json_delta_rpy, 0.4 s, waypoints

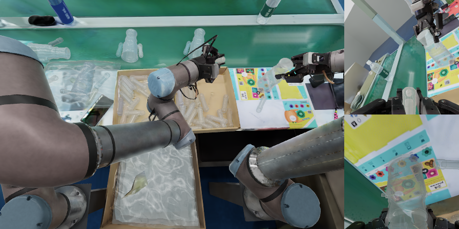R 509 -509 128, 32 56 -76, -87 49 0, 59. L 505 -221 219, 55 -75 -36, -69 -16 -71, 24. Camera 86 -9 757, 35 -3 -94, -4 -100 2

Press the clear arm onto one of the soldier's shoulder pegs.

{"right": {"position": {"x": 0.9, "y": -0.1, "z": 7.3}, "rotation": {"roll": 0.0, "pitch": 0.1, "yaw": 0.0}, "grip": 0.23}, "left": {"position": {"x": -0.2, "y": 0.9, "z": -1.9}, "rotation": {"roll": -3.6, "pitch": 4.2, "yaw": 4.2}, "grip": 0.00}}
